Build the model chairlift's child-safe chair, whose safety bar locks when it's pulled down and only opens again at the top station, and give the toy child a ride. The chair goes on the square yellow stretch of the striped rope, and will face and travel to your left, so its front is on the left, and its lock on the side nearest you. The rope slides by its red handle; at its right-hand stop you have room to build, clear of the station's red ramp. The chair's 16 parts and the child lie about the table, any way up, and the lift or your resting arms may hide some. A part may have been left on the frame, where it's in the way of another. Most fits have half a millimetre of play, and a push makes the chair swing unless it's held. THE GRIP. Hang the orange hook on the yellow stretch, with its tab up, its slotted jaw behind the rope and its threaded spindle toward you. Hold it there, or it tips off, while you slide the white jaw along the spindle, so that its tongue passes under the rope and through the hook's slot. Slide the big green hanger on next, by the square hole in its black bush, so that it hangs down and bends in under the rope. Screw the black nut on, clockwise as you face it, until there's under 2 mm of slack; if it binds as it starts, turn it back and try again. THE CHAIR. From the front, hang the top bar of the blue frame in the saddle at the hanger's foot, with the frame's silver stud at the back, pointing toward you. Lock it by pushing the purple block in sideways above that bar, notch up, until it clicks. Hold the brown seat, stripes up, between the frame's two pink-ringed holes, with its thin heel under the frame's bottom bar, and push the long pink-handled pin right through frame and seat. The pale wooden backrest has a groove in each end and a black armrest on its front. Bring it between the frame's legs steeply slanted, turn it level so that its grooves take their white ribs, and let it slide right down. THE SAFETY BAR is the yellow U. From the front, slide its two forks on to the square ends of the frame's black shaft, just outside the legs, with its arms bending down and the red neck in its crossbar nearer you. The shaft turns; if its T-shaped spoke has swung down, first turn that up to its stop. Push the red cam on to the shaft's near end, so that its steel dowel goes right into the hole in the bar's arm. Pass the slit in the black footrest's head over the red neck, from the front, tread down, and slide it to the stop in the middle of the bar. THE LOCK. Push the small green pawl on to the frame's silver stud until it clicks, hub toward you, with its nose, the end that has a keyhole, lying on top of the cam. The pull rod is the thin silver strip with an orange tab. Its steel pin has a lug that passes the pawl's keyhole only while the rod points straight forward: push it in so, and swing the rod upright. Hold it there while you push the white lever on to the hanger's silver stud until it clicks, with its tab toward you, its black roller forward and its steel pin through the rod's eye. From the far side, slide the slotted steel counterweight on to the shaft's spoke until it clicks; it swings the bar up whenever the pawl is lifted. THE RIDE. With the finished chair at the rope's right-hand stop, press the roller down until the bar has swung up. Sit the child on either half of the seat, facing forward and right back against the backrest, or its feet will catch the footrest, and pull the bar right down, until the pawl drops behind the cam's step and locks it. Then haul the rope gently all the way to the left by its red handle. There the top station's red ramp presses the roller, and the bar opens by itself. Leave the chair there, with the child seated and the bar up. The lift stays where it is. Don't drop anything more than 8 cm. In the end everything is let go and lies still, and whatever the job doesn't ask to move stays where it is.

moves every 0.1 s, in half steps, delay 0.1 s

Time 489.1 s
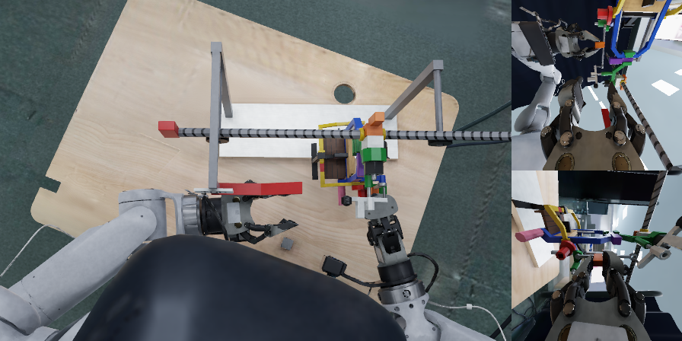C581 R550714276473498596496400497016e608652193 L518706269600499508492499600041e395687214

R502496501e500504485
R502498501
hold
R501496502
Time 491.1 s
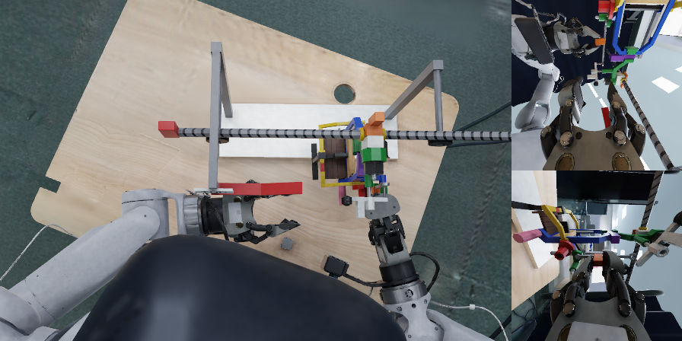C581 R551714276473498596496400496016e608652191 L521703269599488507493499600041e400689216

L563466496507508447508
L565466497507508447506
L561472496506510453500
L547480498505508465500
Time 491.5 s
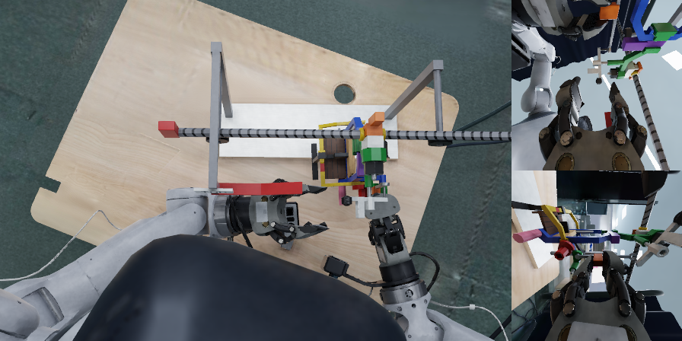C581 R551714276473498596496400496016e608652191 L532695268588452501497496600049e414694225

L537484499506504474500
L520494499503502487500
L510500497
hold
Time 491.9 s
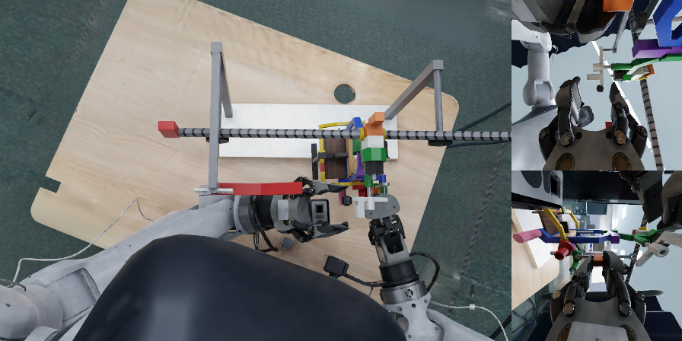C581 R551714276473498596496400496016e608652191 L536693268581442498498494600049e424696230

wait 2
L514492498
L526484497498500501500
L534474497
L534472497
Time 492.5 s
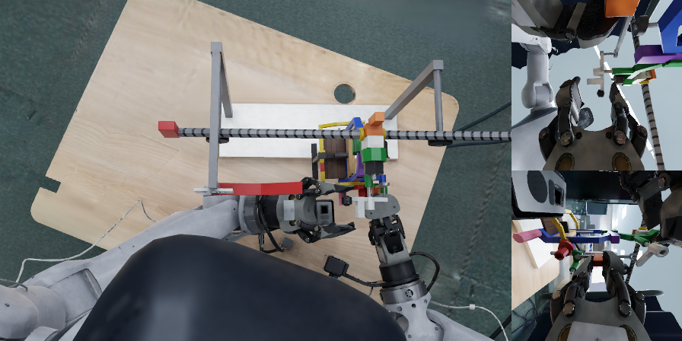C581 R551714276473498596496400496016e608652191 L540691267582443499498495600049e425696230

L520482499500502500460
L506492500500502500460
L501498502500500500461
L499498502500498500466
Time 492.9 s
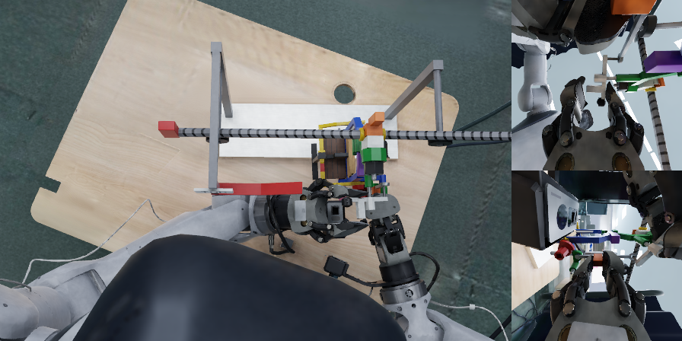C581 R551714276473498596496400496016e608652191 L543689267582443498499495600034e427696230

L499498502500500500466
L499498502499500498466
hold
hold
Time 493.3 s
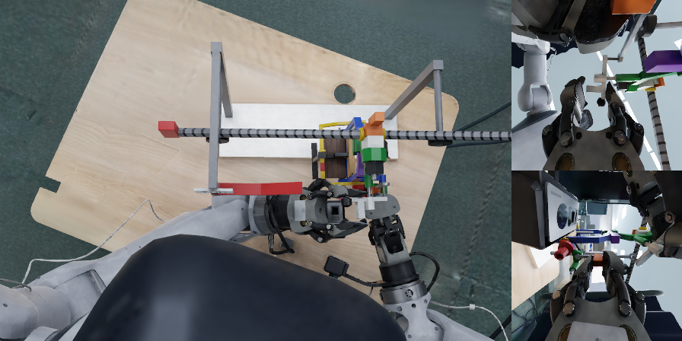C581 R551714276473498596496400496016e608652191 L543689267582442498499496600034e427696230

hold
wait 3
L501498502501502502490
L501500504499504502490
L499500504497506505490
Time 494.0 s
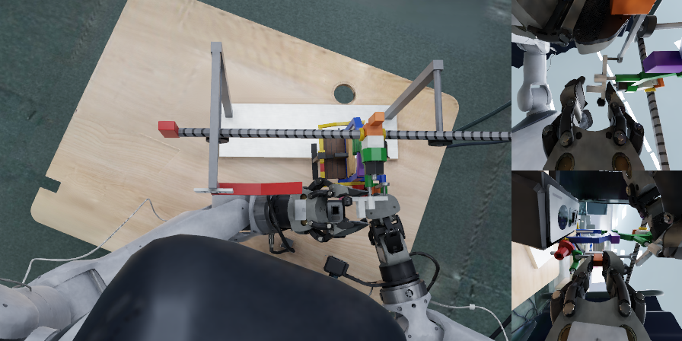C581 R551714276473498596496400496016e608652191 L543689267582443497501496600034e427696231

L499502504497506505490
L498502507
L498502509
L499502511
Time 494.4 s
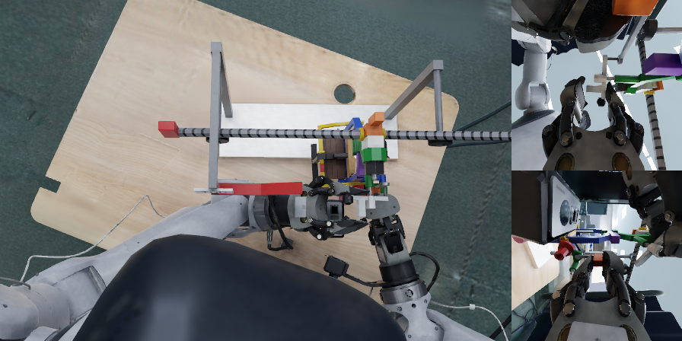C581 R551714276473498596496400496016e608652191 L543688268583444496504497600034e427696232

L499502511
L498502509
L498502507
L497502503
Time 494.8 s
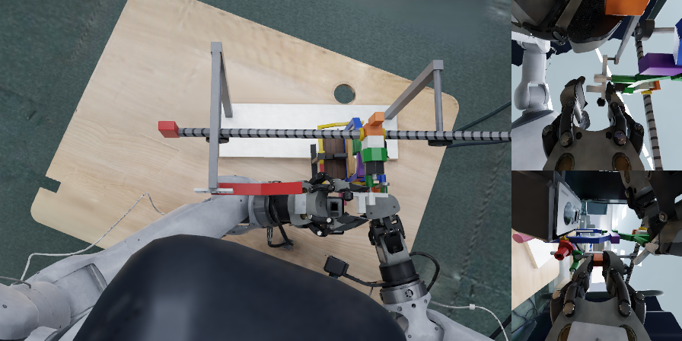C581 R551714276473498596496400496016e608652191 L543688269583444495504497600034e427696232

L499502502
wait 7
L499500504
L501500510499498498490
L501500512
L501500512
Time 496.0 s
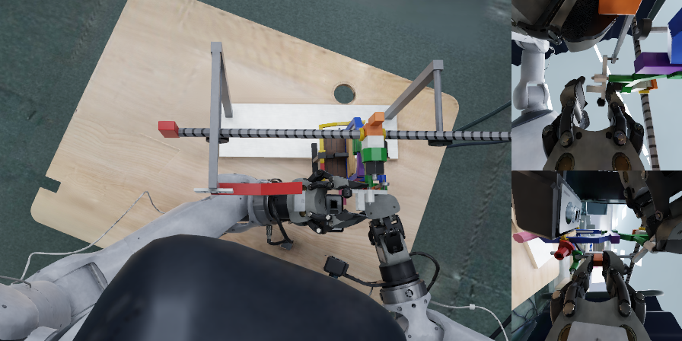C581 R551714276473498596496400496016e608652191 L543688271583444496503497600034e428696233

L502500508
hold
hold
hold
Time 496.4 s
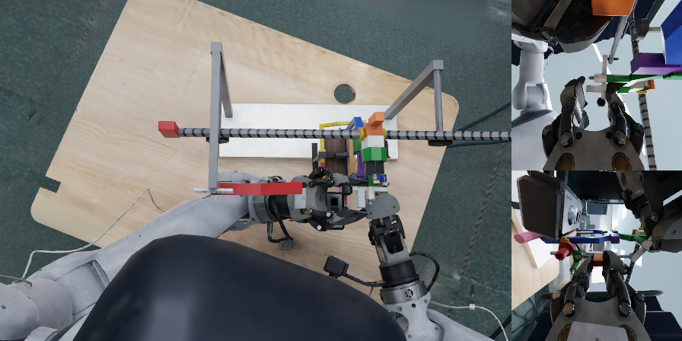C581 R551714276473498596496400496016e608652191 L543689271583444496503498600034e428696234

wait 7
R500500500500500500514 L499500502502500499514
R500500500500500500510 L499500502502500499510
R500500500500500500507 L501500502500500500508
hold
hold
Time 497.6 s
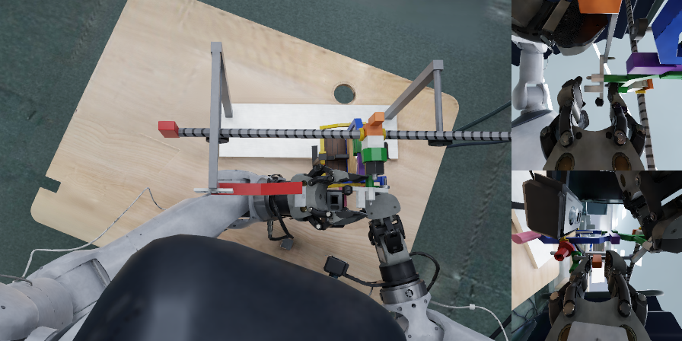C581 R551714276473498596496400496025e608652191 L543689272583444496503497600043e428696234

hold
hold
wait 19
R507502478 L482512501
R513502455 L463524501
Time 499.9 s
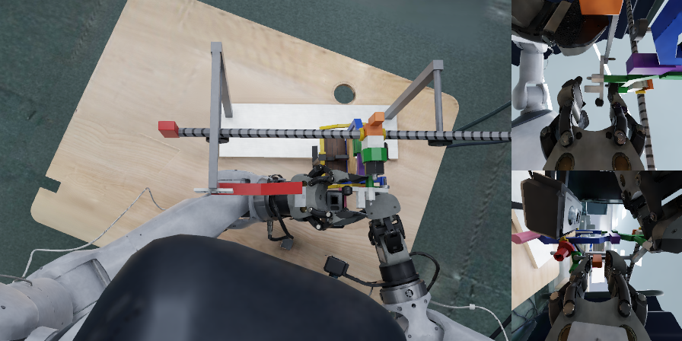C581 R551713275472497596496400495025e608652190 L542689272582443496503497600043e426696234

R503528441480510503500 L441544503510498506500
R486548440462518506500 L428556502517498510500
R458564451442516515508e502498468 L407560514535496522500
R445578465428514523508e500500484 L391560525550494532500
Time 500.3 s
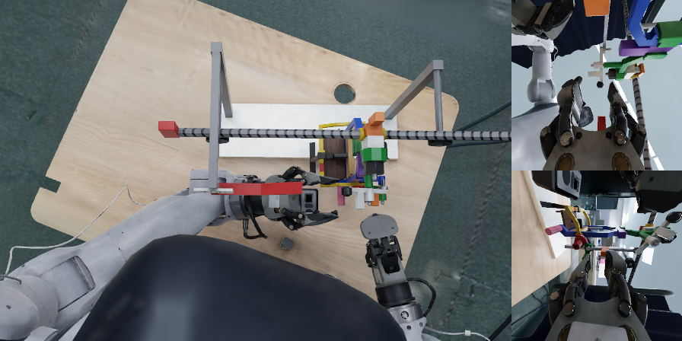C581 R549723265481521596500402521027e609651186 L529699272586451490503484599043e415694236

R438572475425510530509 L379550536559490536500
R434568478428506533505 L377546536562490538500e389458509
R436562484430504533506 L380542538559492536500e398452504
R436564486430502533500 L383540541557492537500
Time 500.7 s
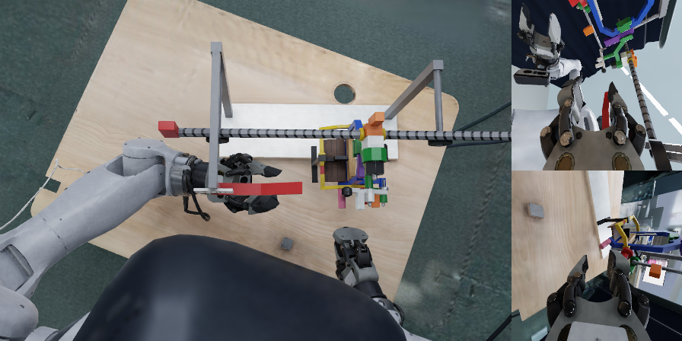C581 R537740258477565572523431569037e609651188 L505710279596481481506446584043e395686239

R440562491434502532500e488520542 L399532535548496535500
R445564494435502529500e481530546 L414524529542498533500
R452558492443504527500 L442514523531502525500
R457550495452502523500 L459508519522504521500
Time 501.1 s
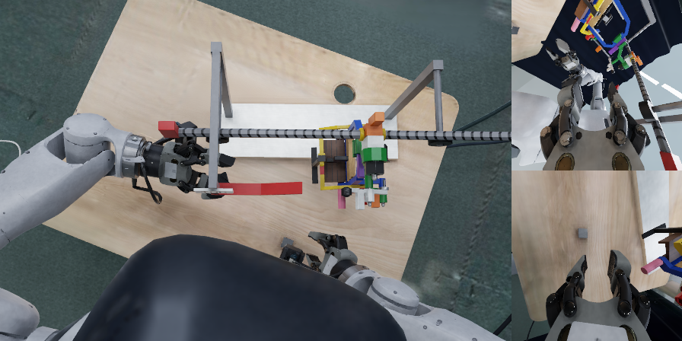C581 R526753255461585536535478591039e606655197 L488716285598509481520426565043e381677241

R470540495463502516500 L480502511511502512500
R477530500472502511500 L491498506
R487516499487500505500
R496506501
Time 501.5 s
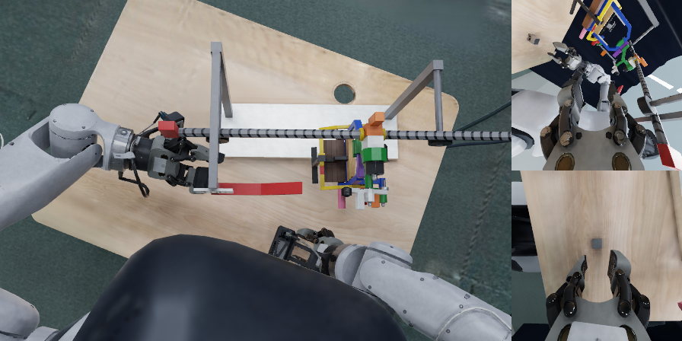C581 R521759254454587519537499593039e603658204 L485717286597515480524425561043e378674242

R499502496
R499502496
R499502498
hold
R499502496
R499502496
R499502496
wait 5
R490516503
R478530504
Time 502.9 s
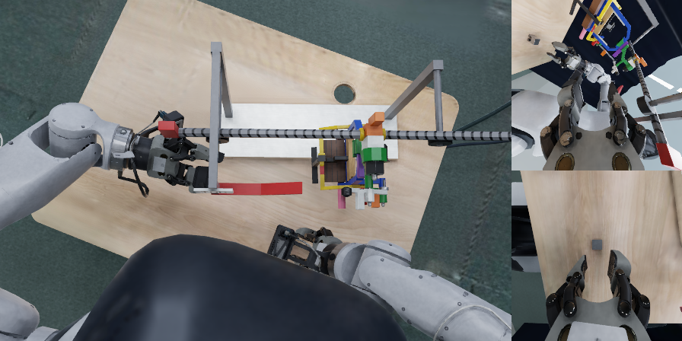C581 R520760254454587519537499593039e602660205 L485716286597515481524425561043e378674242

R474538505
R474536505500502500500
R481532505
R483528505
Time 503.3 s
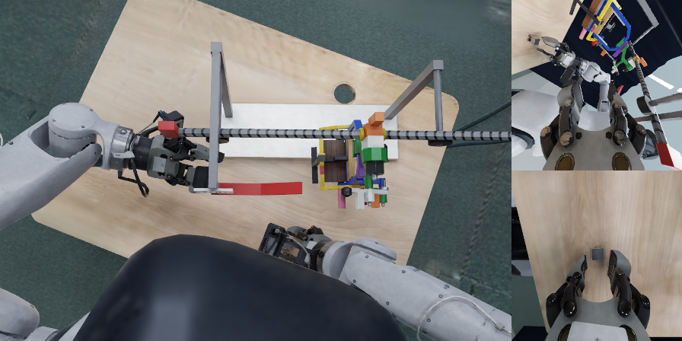C581 R516767255454587519538499593039e598664208 L485716286597515481524425561043e378674242

R491516504500500500461
R497506503500500500461
R501500502500500500474
R501500502500500500478
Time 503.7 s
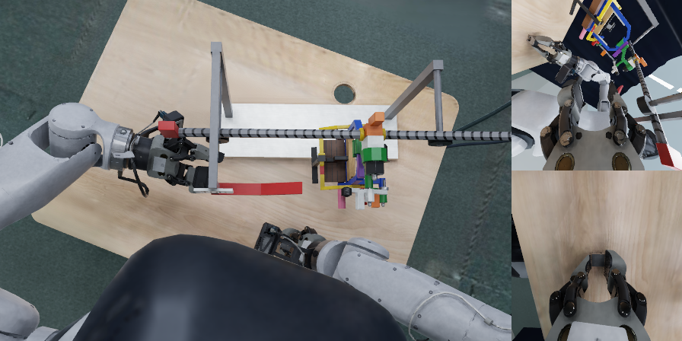C581 R515769255454587519538499593023e597665209 L485716286597515481524425561043e378674242

R501500502500500500478
R501500502500500500478
R501490502
R501482502
R501462502
R501446504
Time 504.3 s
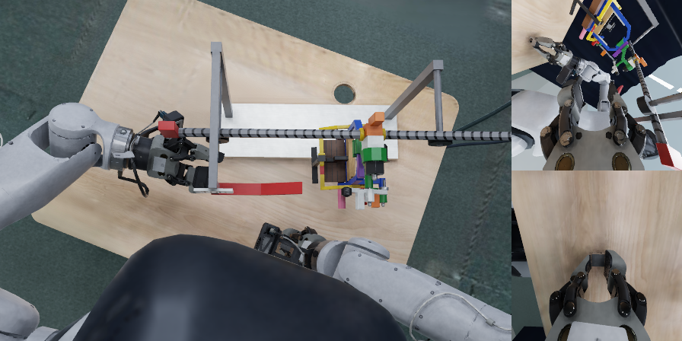C581 R515766255454587519538500593023e598664209 L485716286597515481524425561043e378674242

R499460504
R501484504e505500488
Re501506489
hold
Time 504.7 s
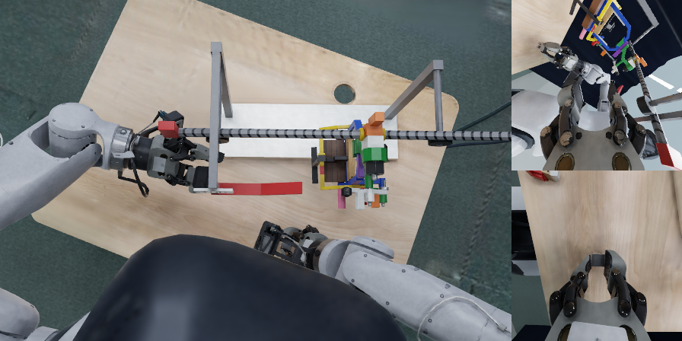C581 R515761255454587519538499593023e599662207 L485716286597515481524425561043e378674242

hold
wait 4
R524498498499506502490 L504506501514498498500
R548498494496514507490 L509514502529494499500
R580494475486530508490 L517524502545490497500
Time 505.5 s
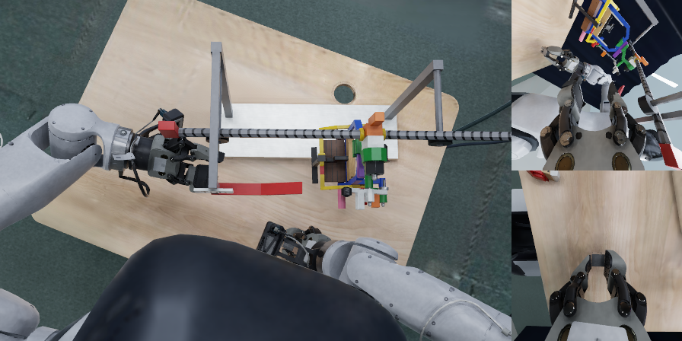C581 R519760255452586520541502591023e602660202 L486718287597517484523418553043e378674241

R598486458475540509490 L521528501556488494500
R613476450477530523490 L527532499564488493500
R622468452484516533490e531448397 L532536498571486494500
R643466477486522533490e520454412 L544538493574488497495
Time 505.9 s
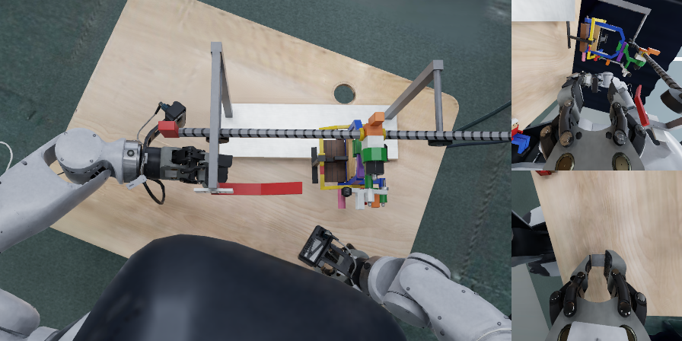C581 R537755245441579515553524581023e608653189 L491723289599516502515402508043e381678235

R643466493486532533490 L551540489572490500495
R622460540479546530490 L560540486572498506494
R606456580470556527490 L564546483571504512500
R580444609470552527490 L572534481574510505495
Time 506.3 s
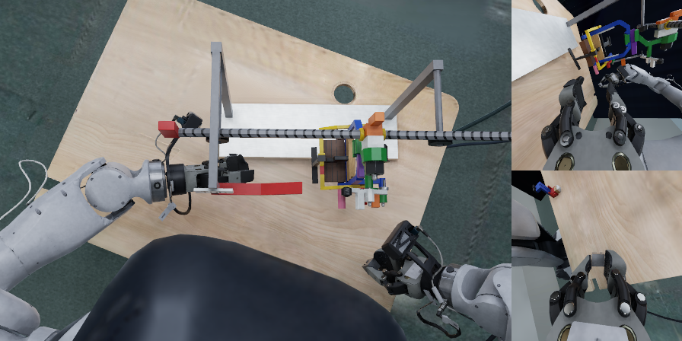C581 R560747250429566523566551556023e610648181 L502732288598517513521413455037e390685230

R569444614470548527490 L578528475572514500500
R553444623473542524490 L591496478571516494500
R542450628475538521490e490522563 L600462480572520491500
R524452632478532520490e481528571 L601432492572520489500
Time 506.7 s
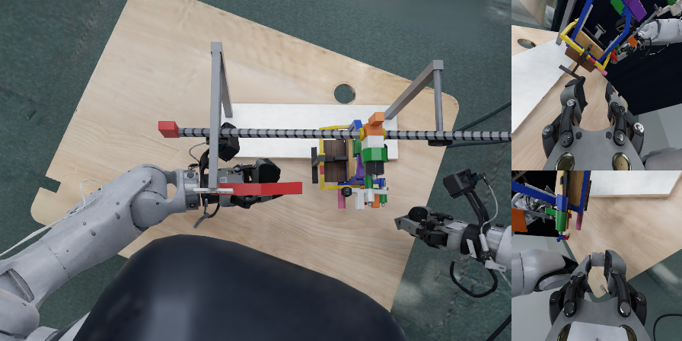C581 R572736272426559532567572520023e609649191 L519732284599509508512449415034e402691232

R515454635483528521490 L597422499570520492500
R492454626494522526490 L588446506560510493500
R475446624504520530490 L583468507551504491500
R454462593508514529490 L560492499537502492500
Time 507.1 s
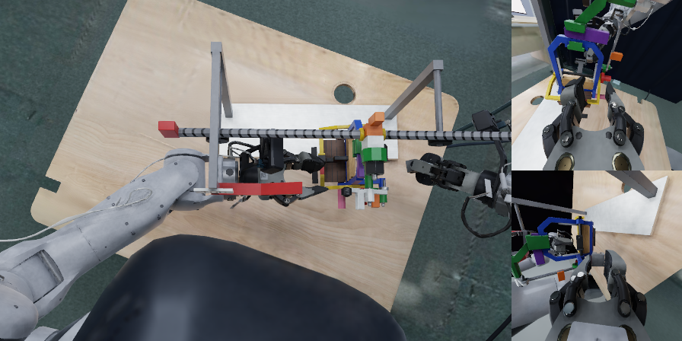C581 R571726297422547542554584505023e604654204 L536721285600501503503491400034e411693238

R441476567509512527490 L542492495527500491500
R443498534506506515490 L521498494513500495500
R451512511 L509502494
R471510501e495516495
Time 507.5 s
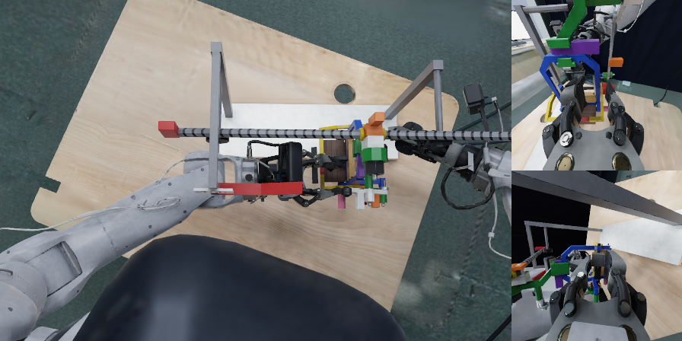C581 R562723306420536549544589506023e601658210 L541720284600496503503503400034e416694241

R487506499e495514495
hold
hold
hold
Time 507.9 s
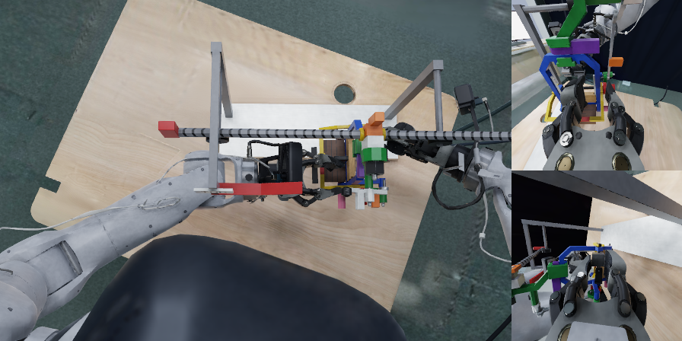C581 R560724306420536548544590506023e600660209 L541720284600497503503503400034e416694242

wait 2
L514500498497502503500
L524502498497504503500
L525498500496504501500
L519500501
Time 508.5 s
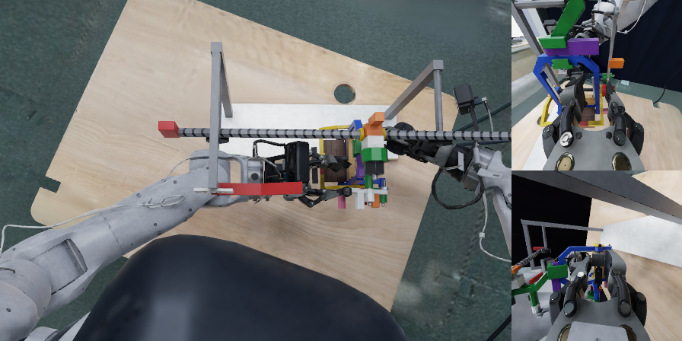C581 R560724306420536548544590506023e600660209 L545721284600498501501502400034e419694243

L516500500
L514500498
L513500501
L513500501
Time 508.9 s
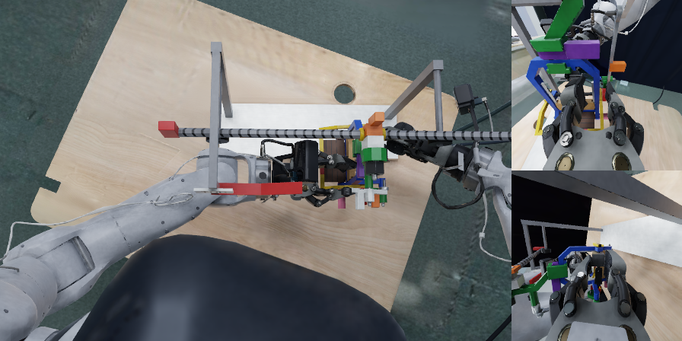C581 R560724306420536548544590506023e600660209 L548720284600498501501501400034e421694244

L513500501
L508500500500500500466
L504500499500500500466
L500500500500500500478
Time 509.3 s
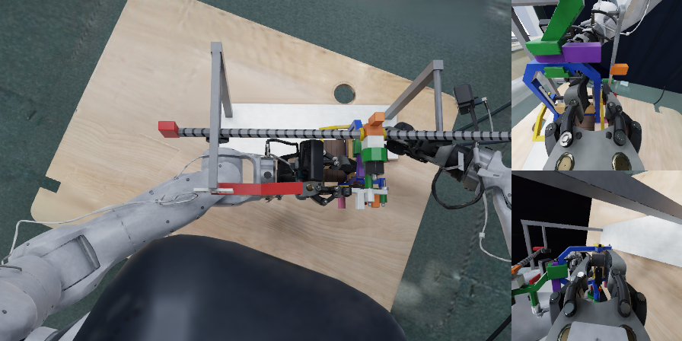C581 R560724306420536548544590506023e600660209 L549720284600498501501501400015e423694244

L500500500500500500486
L500500500500500500486
L500500500500500500486
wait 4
R501502498498500499490
R503506495495500497490
R503504495
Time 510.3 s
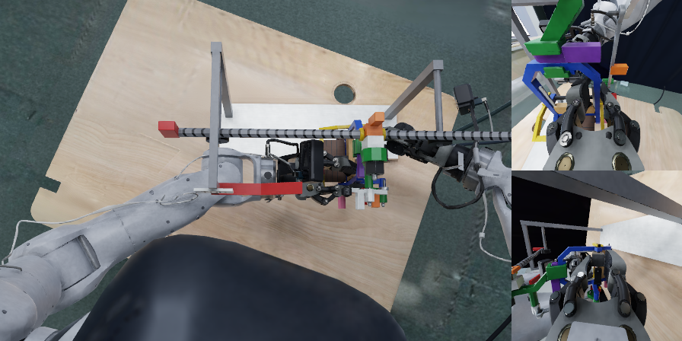C581 R560725306420537548545589504023e600660209 L550720284600498501501501400015e423694244

R501500496
hold
hold
hold
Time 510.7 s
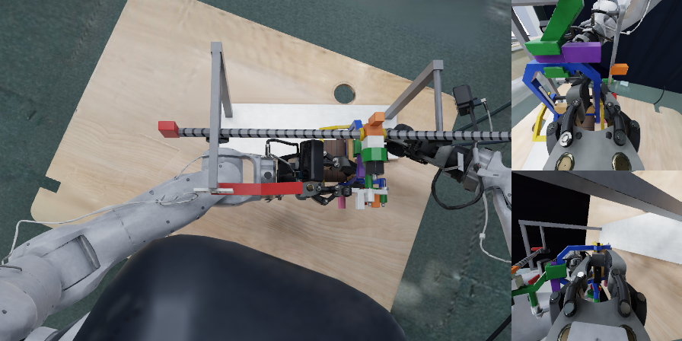C581 R560725305420538547545589504023e600660209 L550720284600498501501501400015e423694244

hold
R501500498499502498490
R500500494
R500500492
R502500493
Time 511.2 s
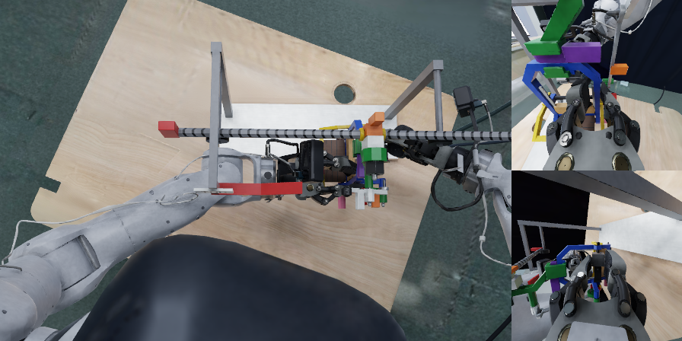C581 R560725304421539548546589504023e601659208 L550720284600498501501501400015e423694244

R500502494
R500502494
R500502492
R500502492
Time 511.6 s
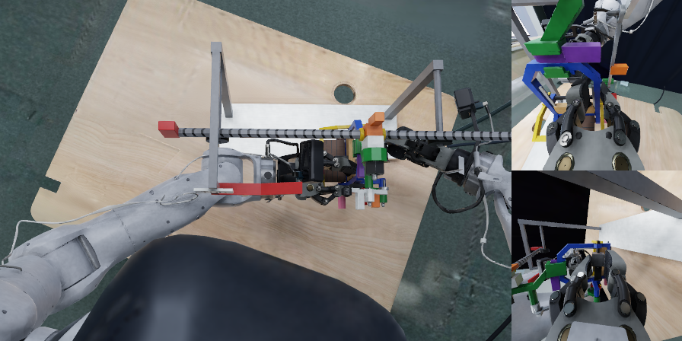C581 R560725304421539548546589504023e602659207 L550720284600498501501501400015e423694244

R500502492
R500502494
R500502492
R499502488
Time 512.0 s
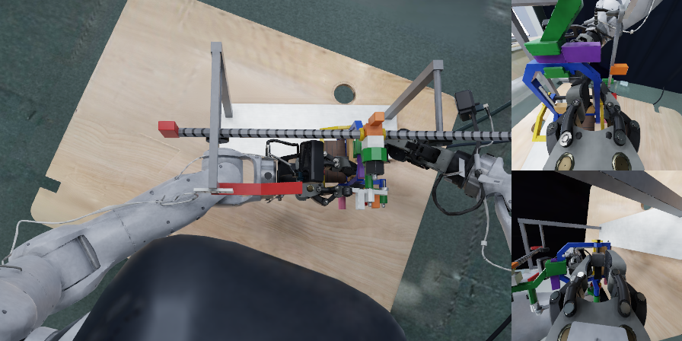C581 R561725303421539548546589504023e602659206 L550720284600498500501501400015e423694244

R497502490
R497502495
hold
hold
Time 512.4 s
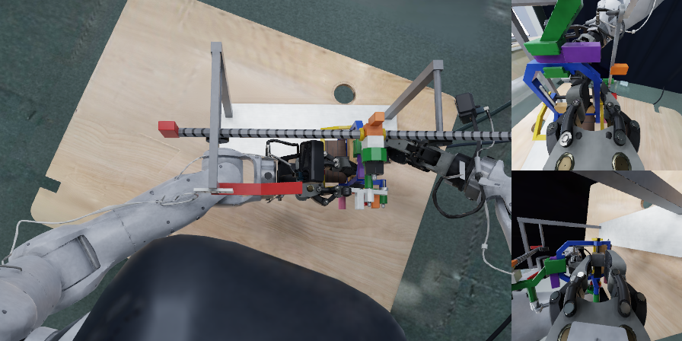C581 R561725302421539548546589503023e603658205 L550720284600498501501501400015e423694244

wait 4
R499500496
R500500492498502501490
R499500490
R499502490498502501490
R501502489
R501502489500502500490
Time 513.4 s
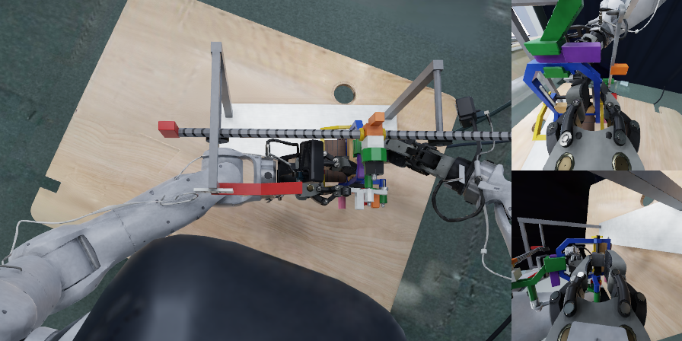C581 R561725300422539549545589502023e603658203 L550720284600498501501501400015e423694244

R500500494
R501500496
hold
hold
